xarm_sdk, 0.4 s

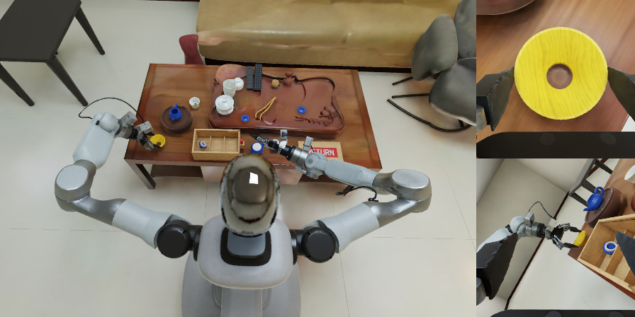R 467 -21 209, 41 91 4, 48 -18 -86, 85. L 524 451 35, 26 -44 -86, -86 -50 0, 80. Camera -157 22 1176, 47 1 -88, 4 -100 1
right.set_servo_cartesian([466.9, -21.1, 209.1, -87.5, -30.9, -25.4])
right.set_gripper_position(783)
left.set_servo_cartesian([523.7, 451.1, 35.5, -179.7, -30.4, -59.9])
left.set_gripper_position(733)

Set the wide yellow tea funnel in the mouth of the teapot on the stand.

right.set_servo_cartesian([467.0, -21.3, 209.4, -87.4, -31.0, -25.5])
right.set_gripper_position(784)
left.set_servo_cartesian([533.9, 427.0, 105.2, -179.2, -30.5, -55.0])
left.set_gripper_position(678)
